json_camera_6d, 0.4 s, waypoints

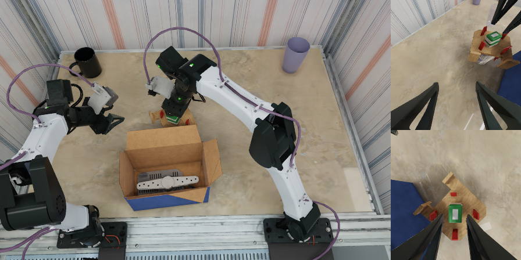R -74 -66 930, -33 34 88, 38 -80 45, 37. L -253 -52 930, 58 -12 81, 66 65 -38, 60. Camera 936, -1 -50 -87
{"right": {"position": [-0.074, -0.066, 0.930], "rotation": [-0.863, -0.487, -0.134, 0.383, -0.805, 0.453], "gripper": 0.037}, "left": {"position": [-0.253, -0.052, 0.930], "rotation": [0.477, -0.752, -0.454, 0.660, 0.648, -0.380], "gripper": 0.060}}

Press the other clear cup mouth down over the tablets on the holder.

{"right": {"position": [-0.056, -0.076, 0.908], "rotation": [-0.864, -0.499, -0.071, 0.417, -0.787, 0.455], "gripper": 0.038}, "left": {"position": [-0.253, -0.052, 0.930], "rotation": [0.477, -0.753, -0.454, 0.659, 0.648, -0.381], "gripper": 0.060}}
